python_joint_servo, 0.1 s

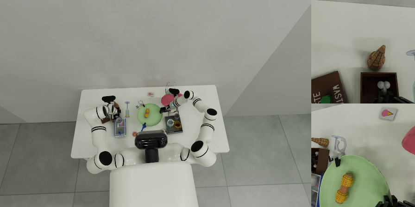R joints 54 87 46 45 -67 59 -3, 421 -95 114, 7 56 -82, 15 -82 -55, 5. L joints -83 -88 37 -54 19 -13 -10, 479 262 53, 34 0 -94, 2 -100 1, 8. Camera -187 -10 1438, 46 -3 -89, -9 -100 -1
right.servo_j([0.949, 1.523, 0.807, 0.779, -1.174, 1.037, -0.048])
right.gripper.move(0.005)
left.servo_j([-1.440, -1.532, 0.654, -0.944, 0.329, -0.222, -0.173])
left.gripper.move(0.008)

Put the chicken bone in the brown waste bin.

right.gripper.move(0.000)
left.servo_j([-1.435, -1.536, 0.652, -0.938, 0.330, -0.224, -0.170])
left.gripper.move(0.000)
